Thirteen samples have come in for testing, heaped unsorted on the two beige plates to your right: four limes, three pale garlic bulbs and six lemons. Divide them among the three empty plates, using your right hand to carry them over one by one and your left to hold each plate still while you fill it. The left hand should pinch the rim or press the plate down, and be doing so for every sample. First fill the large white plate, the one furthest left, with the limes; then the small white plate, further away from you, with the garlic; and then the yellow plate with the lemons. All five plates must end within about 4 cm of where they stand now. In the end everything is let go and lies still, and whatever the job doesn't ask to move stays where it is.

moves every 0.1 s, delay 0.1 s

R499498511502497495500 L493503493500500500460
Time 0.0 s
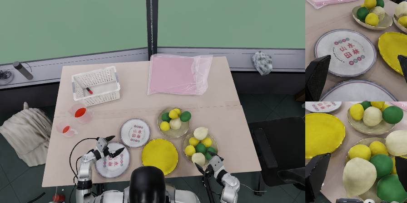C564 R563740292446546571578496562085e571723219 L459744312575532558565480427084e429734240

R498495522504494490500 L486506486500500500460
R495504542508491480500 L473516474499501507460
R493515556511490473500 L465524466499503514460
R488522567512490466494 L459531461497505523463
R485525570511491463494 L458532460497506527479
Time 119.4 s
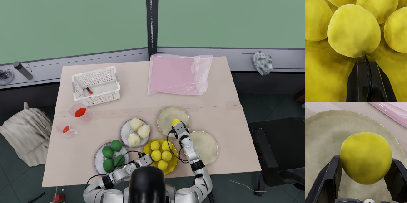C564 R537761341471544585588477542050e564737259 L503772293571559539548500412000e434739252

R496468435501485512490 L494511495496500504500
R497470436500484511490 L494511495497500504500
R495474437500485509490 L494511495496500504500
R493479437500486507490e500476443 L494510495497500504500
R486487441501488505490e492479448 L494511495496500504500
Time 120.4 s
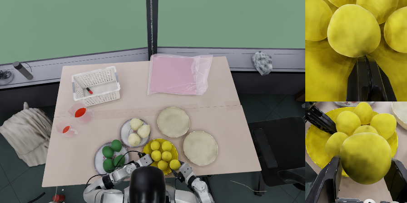C564 R531758286439546565573501568050e567721213 L503772293571559539548500412000e434739252

R490505500503498500490 L494510496497499504500
R492506505 L494511495496500504500
R494507508 L494511494496500504500
R494507507 L494511495496500504500
R495507506 L494511495497500504500
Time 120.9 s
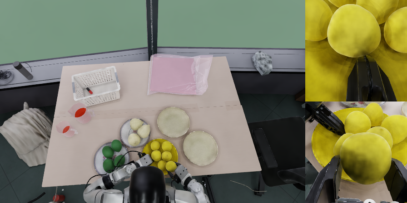C564 R525761285437543564571499571050e565724213 L503772293571559539548500412000e434739252

R495506507 L494511495497500504500
R495506506e504506509 L494511495497500504500
R495506506e504505509 L494510495496500504500
R495506505 L494510496497500504500
R496505506 L494511495496500504500
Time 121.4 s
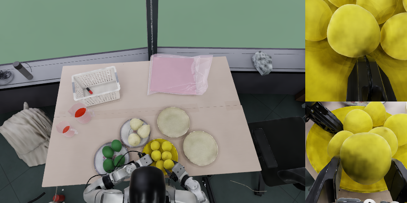C564 R523763287437544564571499571050e566727216 L503772293571559539548500412000e434739252

R498503504500501499525 L494511495497500504500
R500502502500501499525 L494511495497500504500
R501500501500500500519 L493511495497500504500
R500498501 L493510496497499504500
R500498502 L493510496497499504500
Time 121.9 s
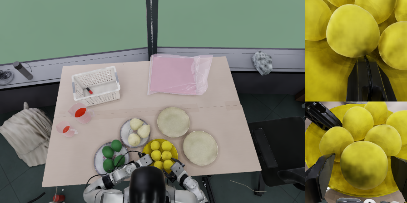C564 R522765288438545564571499570073e566729218 L504772293571559539547500412000e434739252

R501499502 L494510495496499504500
R501499502 L494511494496500504500
R501498502 L494511494496500504500
R500498502 L494511495497500504500
R500498502 L494511495497500504500
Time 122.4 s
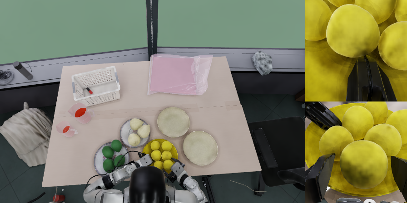C564 R522765288438545564571499570073e566729218 L503772293571559539548500412000e434739252

R500498502 L494511495497500504500
R500497502 L494510495496500504500
R500498502 L494510496497500504500
R500498502 L494511495496500504500
R500498502 L494511495497500504500
R503489500 L494511495497500504500
R506479498 L493510496497500504500
R518468499502499500500 L493510496497499504500
R528462502503498501500 L494510496496499504500
R543471511501503497510 L494511495496500504500
R553480518499509493510 L494511494496500504500
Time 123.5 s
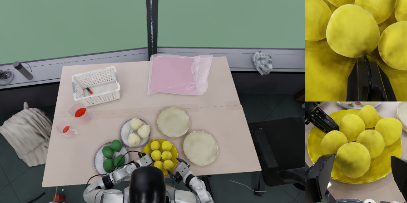C564 R529756287438546564571498571075e569722215 L504772293571559539548500412000e434739252

R552493518499513491506 L494511495497500504500
R547500514500514490500 L494511495497500504500
R534499510503510492500 L495503496497500504500
R527496507505508493500 L497494498496500504500
R517495505505505495500 L493487497496500503500
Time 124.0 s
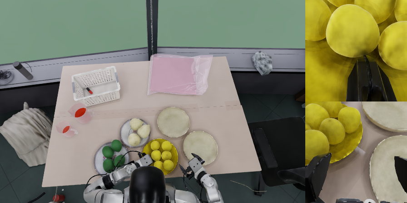C564 R546754292452551571579490560083e571717215 L503772293570561538547501412000e433738253

R510496504503503497500e502494499 L491481497
R506497503e504494502 L481466503502499499500
R505498502 L473457508505499499500
R504498502 L465454512507498500500
R503498502 L465453514508499499500
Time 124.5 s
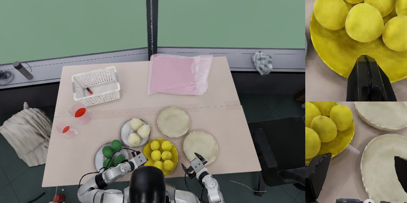C564 R549753293456551574580485558083e571716214 L493764293565566538549502413000e428732252

R503498501 L470457512508499498500
R503498501 L476460511508499497500
R503498501 L485468509507500497540
R503498502 L489474509507500498540e492475492
R503498502 L496482507505500498540e495483497
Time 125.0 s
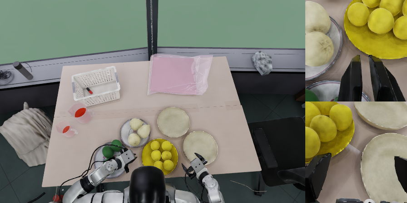C564 R549753293456551574581485557083e571715214 L480751296563565543550508414021e420718246

R503498502 L499488506503500497540
R503498502 L501492506503499497539
R503498502 L500494506503499498524
R503498502 L500495505503499499508
R503498502 L500495505
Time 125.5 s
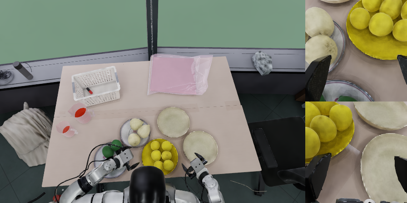C564 R549753293456551574581485557083e571715214 L479748296564563543550508414083e419714246

R502498502 L500495504
R501499501 L500495504
L500495504
L500494504
L500495504
L500495504
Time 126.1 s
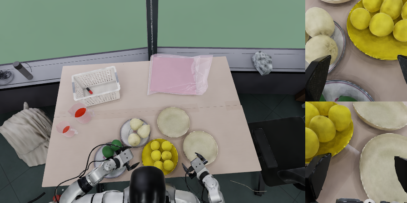C564 R550753293457551574581485557083e571715215 L479748296564563543550508414083e419714245

L500495504
L501495504
L500495504
L500495504
L500496504
L500495504
L500495504
L500495504
L500495504
L500495504
L500496503
L500498502
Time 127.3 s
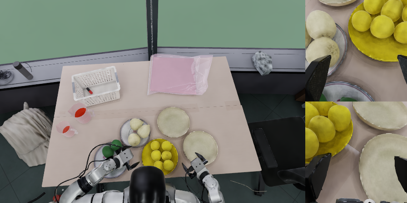C564 R550753293457551575581485557083e571715215 L480747297565562545550510414083e419714245

done
